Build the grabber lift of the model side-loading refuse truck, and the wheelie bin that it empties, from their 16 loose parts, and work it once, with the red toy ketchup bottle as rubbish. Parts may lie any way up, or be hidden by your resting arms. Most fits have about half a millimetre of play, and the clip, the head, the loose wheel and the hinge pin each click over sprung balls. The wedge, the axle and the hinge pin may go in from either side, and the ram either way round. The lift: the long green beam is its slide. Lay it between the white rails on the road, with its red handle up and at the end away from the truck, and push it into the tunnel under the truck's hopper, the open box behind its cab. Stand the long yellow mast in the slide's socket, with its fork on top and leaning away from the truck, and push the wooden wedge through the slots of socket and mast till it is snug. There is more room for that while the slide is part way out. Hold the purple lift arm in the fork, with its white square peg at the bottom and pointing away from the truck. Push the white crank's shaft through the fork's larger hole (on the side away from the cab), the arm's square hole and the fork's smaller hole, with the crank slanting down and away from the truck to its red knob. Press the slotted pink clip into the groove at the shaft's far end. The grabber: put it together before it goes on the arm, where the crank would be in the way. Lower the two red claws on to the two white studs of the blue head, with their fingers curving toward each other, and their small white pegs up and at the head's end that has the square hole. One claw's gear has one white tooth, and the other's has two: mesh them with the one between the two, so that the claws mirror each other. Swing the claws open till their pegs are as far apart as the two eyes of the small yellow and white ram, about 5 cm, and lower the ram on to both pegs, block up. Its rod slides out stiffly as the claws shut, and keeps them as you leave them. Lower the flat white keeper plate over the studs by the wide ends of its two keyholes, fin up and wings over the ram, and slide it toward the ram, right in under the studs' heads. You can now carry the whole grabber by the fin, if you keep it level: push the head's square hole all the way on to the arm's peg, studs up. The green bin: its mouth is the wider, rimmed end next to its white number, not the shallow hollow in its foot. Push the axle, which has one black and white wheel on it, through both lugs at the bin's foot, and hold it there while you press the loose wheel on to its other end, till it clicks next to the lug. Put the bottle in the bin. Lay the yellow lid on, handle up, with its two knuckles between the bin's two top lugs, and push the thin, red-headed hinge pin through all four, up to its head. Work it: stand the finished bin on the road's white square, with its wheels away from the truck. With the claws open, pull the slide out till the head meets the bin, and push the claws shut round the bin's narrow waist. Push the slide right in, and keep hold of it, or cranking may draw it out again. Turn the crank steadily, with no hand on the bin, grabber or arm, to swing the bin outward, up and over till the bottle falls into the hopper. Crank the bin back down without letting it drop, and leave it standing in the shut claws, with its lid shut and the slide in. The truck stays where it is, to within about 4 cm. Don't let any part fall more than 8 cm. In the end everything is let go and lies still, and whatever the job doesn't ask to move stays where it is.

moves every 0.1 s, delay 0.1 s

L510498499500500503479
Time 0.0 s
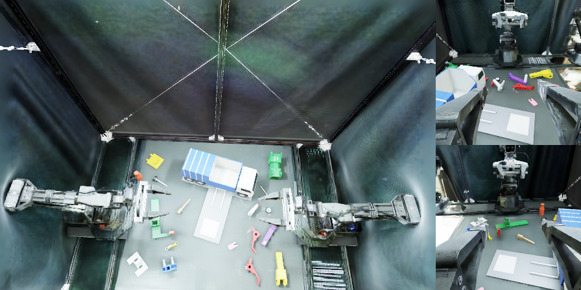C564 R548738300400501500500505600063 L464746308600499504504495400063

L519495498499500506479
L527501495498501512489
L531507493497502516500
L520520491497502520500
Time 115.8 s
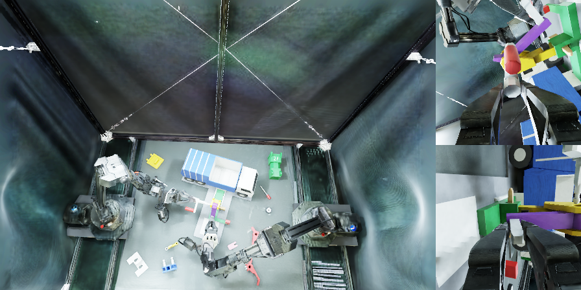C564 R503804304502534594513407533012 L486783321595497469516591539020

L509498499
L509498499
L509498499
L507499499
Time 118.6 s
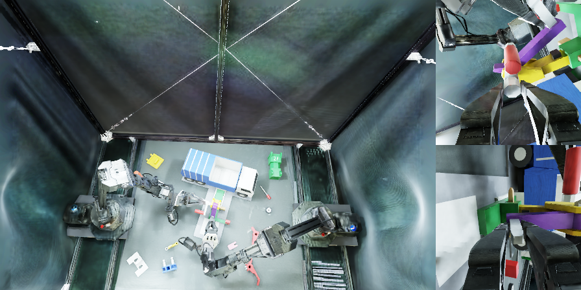C564 R503804304502534594513407533012 L497782318595497469516590540020

hold
hold
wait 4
R500500499500500500522 L501500499498500500490
R500500499500500500522 L503500499497501499490
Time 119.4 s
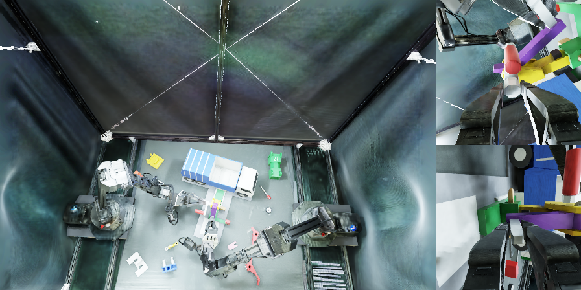C564 R503804304502534594513407533016 L497782318595497469515591540020

R501500500500500500516 L505500499496500500490
L507500500495500500490
R501499493 L507500499495500501490
R501497486 L508499499496500500490
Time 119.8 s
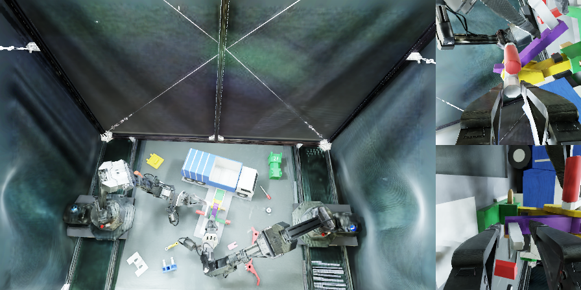C564 R503804304502533594513406533032 L499783317595497469514593534020

R501495480 L506500500502500499490
R499495477 L506500499508500497490
R499497479 L506500499511500496490
R500500484 L506500499509500497490
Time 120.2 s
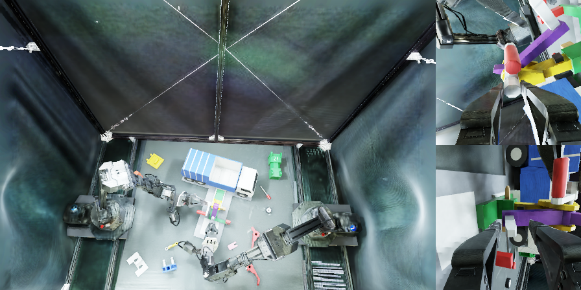C564 R503801298502533594513407533032 L499782317595497469516590540020

R500502487 L506500499509500497490
R500503488 L506500499509501497490
R500504488 L506499499509501496490
R500504488 L506500500510500496490
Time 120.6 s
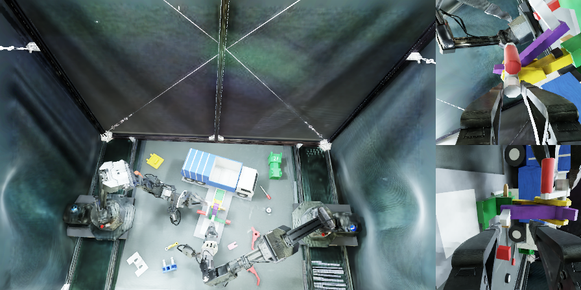C564 R502799296502533594514407533032 L499782317595498469518585549020

R500505488 L505500500509500497490
R500505491 L505500500513500496490
R500506494 L505500500518501494490
R501507495 L505500499513501496490
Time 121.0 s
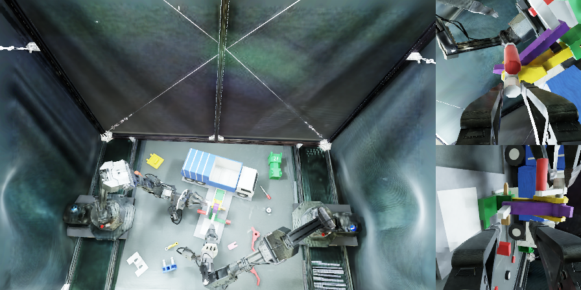C564 R502799294502533594514407533032 L499782317595498468522576562020

R500507495 L505500500506500498490
R500506495 L505500500
R500506496 L505500500
R500504496 L505500500
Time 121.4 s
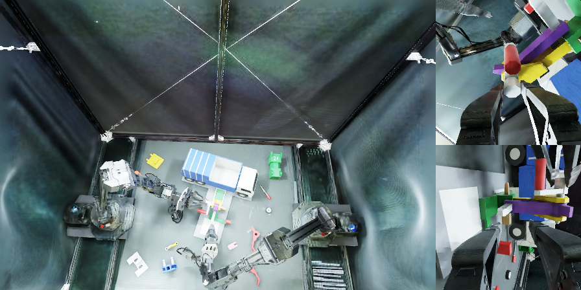C564 R502800293502533594513407533032 L499782317595499468523573565020

R500503497 L505499500
L505499500
L505500500
L505500500
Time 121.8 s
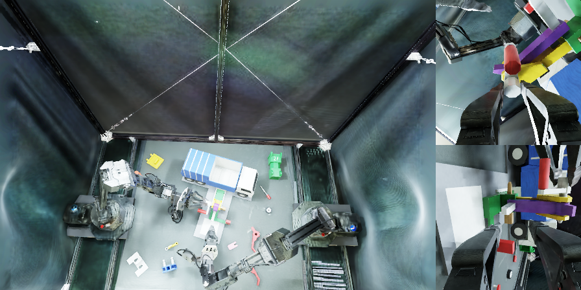C564 R502800292502534594513407533032 L499782317595499468523573565020

L505500500
L505500500
L505500500
L505500500
L503500500
L501499500503500500490
L499499500503500500490
L497499500503500501490
L497499500
L497499500
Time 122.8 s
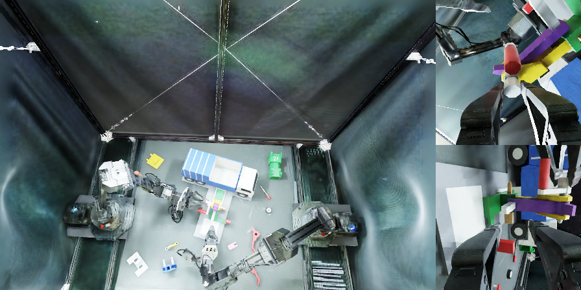C564 R502800292502534594513406533032 L499782316595500468522571566020

L499500501
L500500500
L502500499498499500490
L503500499495499501490
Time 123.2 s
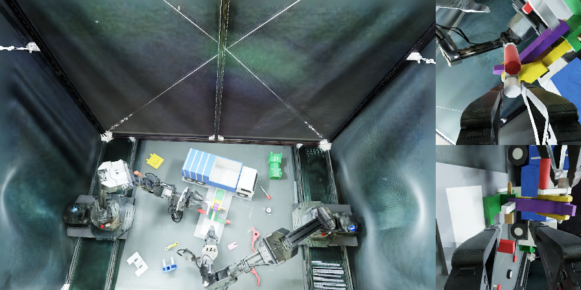C564 R502800292502534594513406533032 L500782316595500468522572566020

L504500499494500501490
L505500499495500501490
L506500499502500499490
L506501498508501498490
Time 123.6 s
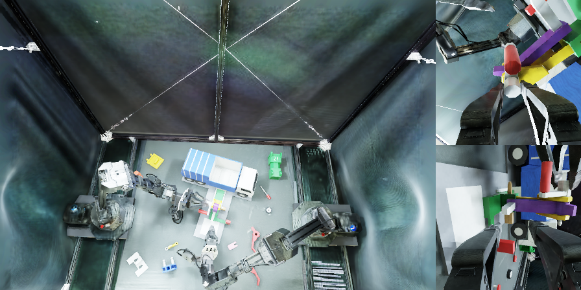C564 R502800292502534594513406533032 L500782316595500468521575563020

L506500499507501498490
L505500499504501498490
L505500499
L505500499
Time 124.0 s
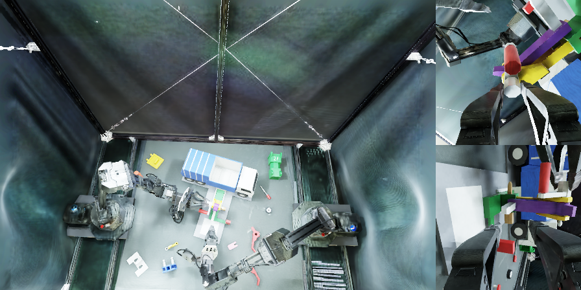C564 R502800292502534594513406533032 L500782316595501468522571567020

L505500499
L505501499
L505501499
L505500499
L505500499
L505500499
L505500499
L505500499
L505500499
L505500499
R500500500500500500506 L505500499501500499522
R500500500500500500506 L505500499501500499522
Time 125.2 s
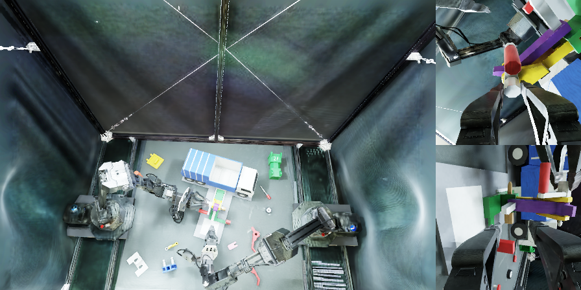C564 R502800292502534594513406533034 L501782316595501468522571567023

L505499498501500499517
L502501502
L501500502
L500500502
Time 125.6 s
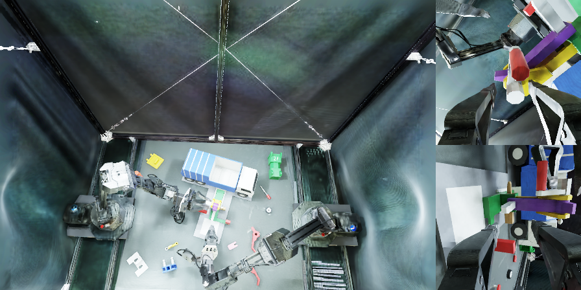C564 R502800292502534594513406533037 L502782315595501468522571567040

hold
R503500497497500498500 L490499504
R505500493494499496500 L480498506499500501500
R508499490488498492500 L470498509
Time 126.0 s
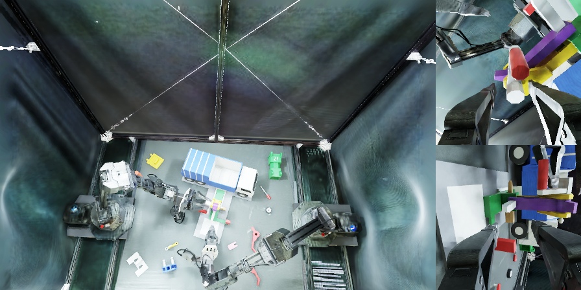C564 R503802292503536593510407535037 L500783316595501467523571567040

R510497487484497489500 L465496510
R509494486484497490500 L475481507
R508495488485498492500 L486467502
R508496489486498492500 L494459499
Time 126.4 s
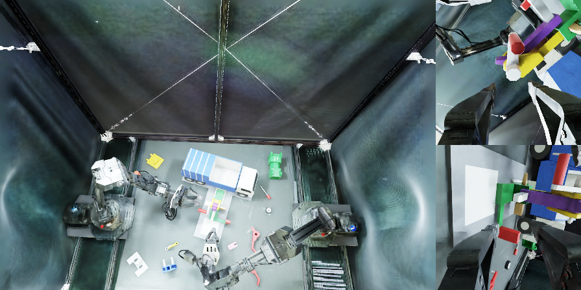C564 R506802288506551586498414551037 L492777319595500468522571567040

R506496492490498495500 L496471498
R508495492488498493500 L494477498496497505500
R510496490484498490500 L492478497491495510500
R512496489481498488500 L489480494487493513500
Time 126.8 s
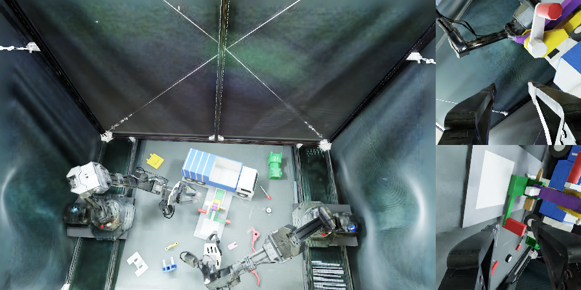C564 R508803284510562577488424563037 L491766319596503471517576563040

R512497489481498488500 L486487493486491514500
R512497489481498488500 L484495492485490514500
R512497488480498488500 L483498493484490514500
R512498486480497488500 L483502493483489514500
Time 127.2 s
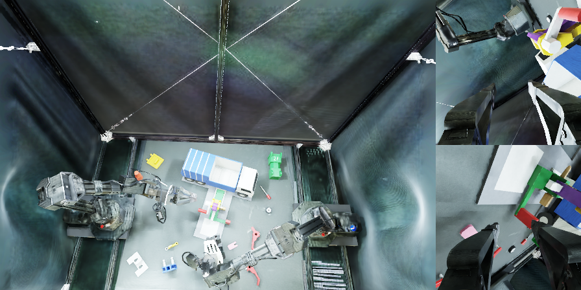C564 R513804279522577560473445579037 L486762316597516481495589546040

R512497486479498488500 L482504494483489513500
R512498486479498488500 L482506492483489512500
R511498487479498488500 L483508493483489512500
R510498487480498489500 L484509493483488512500
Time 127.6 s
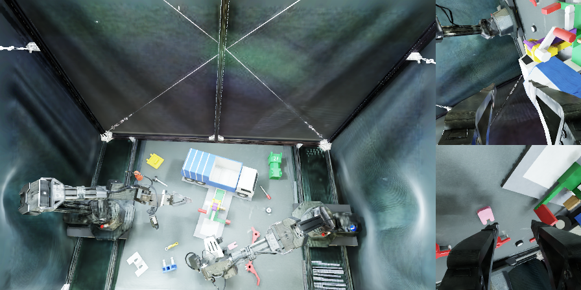C564 R518805276533583544465468588037 L481762314596525488479594528040

R510498487479498489500 L484510495483488512500
R511503489480498489500 L484510494483488511500
R512507491480498489500 L485510495483487511500
R509505495487499493500 L486510494484487511500
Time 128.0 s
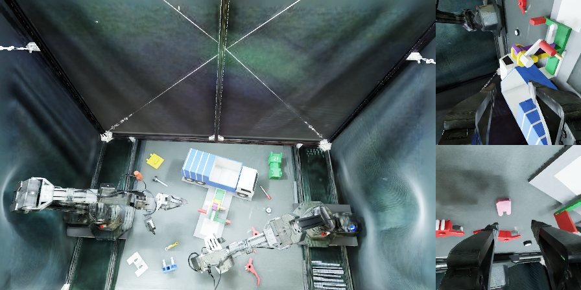C564 R521807273544586525460494591037 L476765312593535496465594503040

R506503497493499496500 L487509494484486511500
R504501497497499498500 L488507495484485510500
R504501496 L488506495484485510500
R504501497 L489505494486485509500
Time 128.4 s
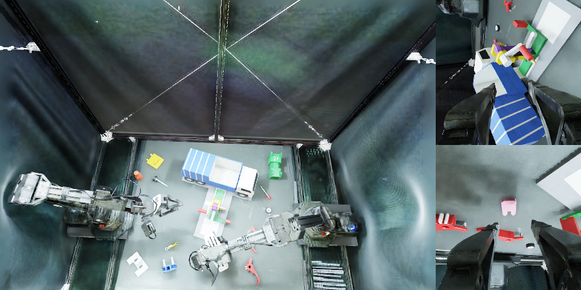C564 R522807273546586521460498592037 L470769310588547503454586477040

R503500497 L489505495487484509500
R502500497 L490506495488483510500
R502499498 L490506496490483510500
L490507496491482510500
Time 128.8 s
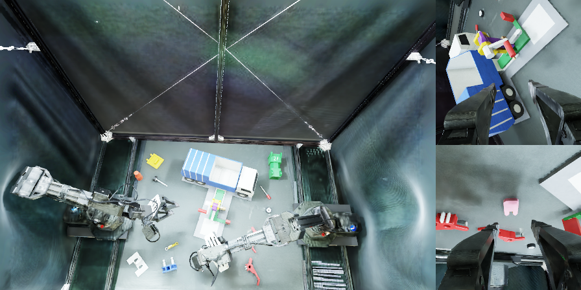C564 R523807273547586520460500592037 L466772308580559512452575453040

L490508496493481511500
L491507495495481511500
L492507496497482510500
L495504498499487507500
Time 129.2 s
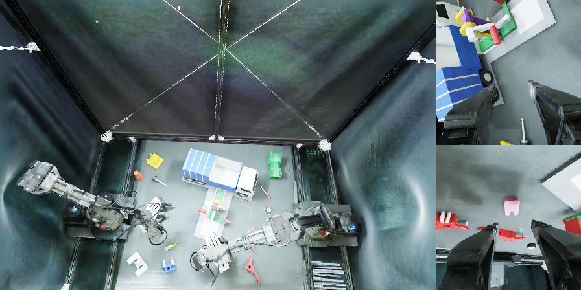C564 R523808272547586520460500592037 L461775306568570523456563436040

L497504499500491505500
L498504500501493504500
L498504499502494504500
L497505498502494504500
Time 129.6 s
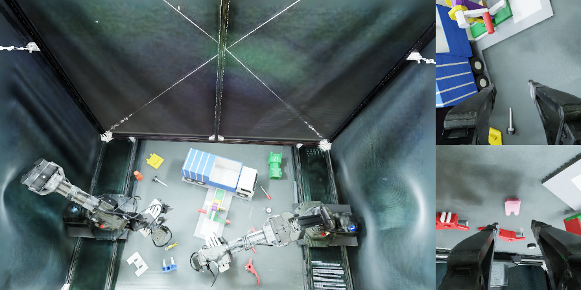C564 R523807272547586520460500592037 L459777306561574529459561432040

L498505498502494504500
L499503499501496503500
hold
hold
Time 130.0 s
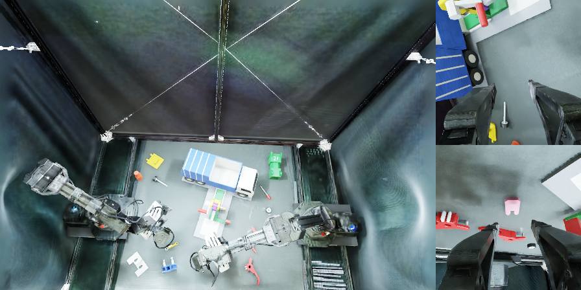C564 R523807272547586520460500592037 L458779305556576532460559430040

L502498501
L502498501
L502498501
L502499500
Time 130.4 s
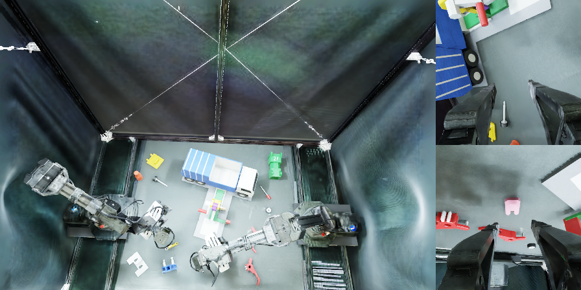C564 R523807272547586520460500592037 L458778305556576533460560430040

hold
hold
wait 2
R501505501
R503509501
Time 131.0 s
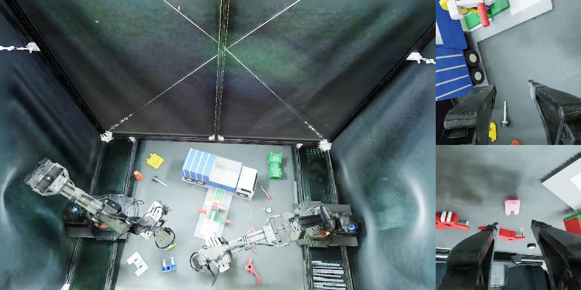C564 R523808272547586520460500592037 L459778305556576534461560430040

R507514503
R508516504
R507515504
R505510503
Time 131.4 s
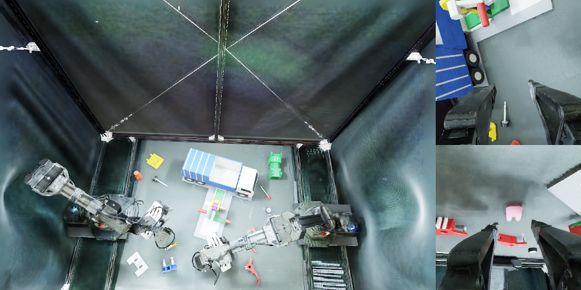C564 R525812273547586520459501591037 L459778305556576533460560430040

R504508503
R504507503
R504508503
R504508503
